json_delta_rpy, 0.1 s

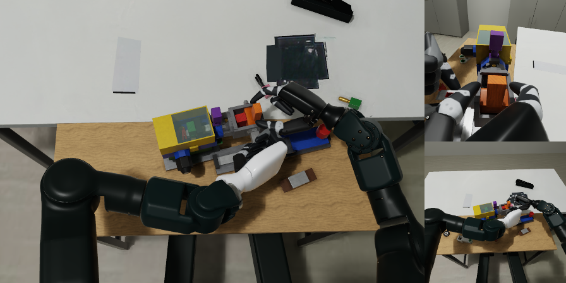R 508 -45 158, -20 95 -25, 97 22 7, 37, tips 9 68 189, 24 124 187, 7 87 132, -14 98 127, -34 112 121. L 450 -50 120, 71 2 -71, 13 -99 10, 18, tips 11 105 180, 1 132 194, 15 94 146, 37 102 140, 57 114 131. Camera 180 39 1017, 29 0 -96, 1 -100 0

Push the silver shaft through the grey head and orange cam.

{"right": {"grip": 0.45}, "left": {"position": {"x": -1.4, "y": -1.2, "z": -0.7}, "grip": 0.42}}
